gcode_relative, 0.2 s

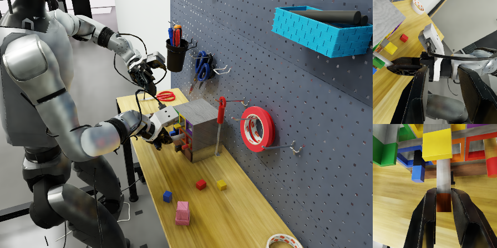R 284 15 72, 63 37 -68, 27 -93 -26, 15. L 244 76 215, 22 -93 -30, -59 -38 72, 32. Camera 162 -711 605, 20 81 -55, 97 -24 0

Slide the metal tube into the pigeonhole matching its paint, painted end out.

T1 G91 G1 X11.5 Y3.0 Z-1.0 A0.0 B0.0 C0.0 S0.0
T2 G91 G1 X0.0 Y0.0 Z0.0 A0.0 B0.0 C0.0 S32.0
